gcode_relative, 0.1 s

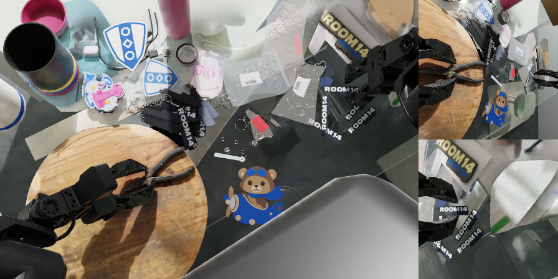R 263 -401 13, 13 23 -97, -86 51 0, 29. L 302 71 39, 0 -70 -72, -100 1 -1, 31. Camera 158 5 972, 16 -9 -98, -49 -87 0

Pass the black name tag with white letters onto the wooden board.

T1 G91 G1 X0.0 Y0.0 Z0.0 A0.0 B0.0 C0.0 S28.6
T2 G91 G1 X0.3 Y0.5 Z2.7 A0.0 B0.0 C0.0 S0.0
